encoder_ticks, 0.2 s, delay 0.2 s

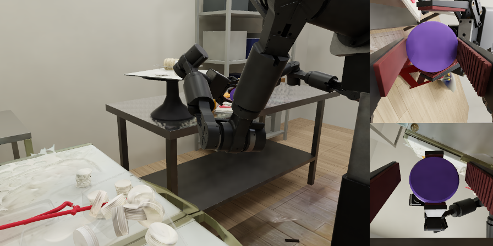R joints -71 108 127 -90 63 96 73, 491 16 145, 10 95 -30, -92 -2 -38, 74. L joints 57 97 -93 -92 -59 69 -18, 486 28 153, 17 -92 -36, -35 -40 85, 54. Camera -324 926 394, 75 -59 -29, -62 -79 -1
1243,3282,3491,1022,2767,3136,2878,74,2695,3154,991,1006,1379,2830,1840,54

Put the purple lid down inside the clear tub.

1217,3235,3472,999,2825,3138,2907,75,2721,3103,996,964,1343,2839,1810,14
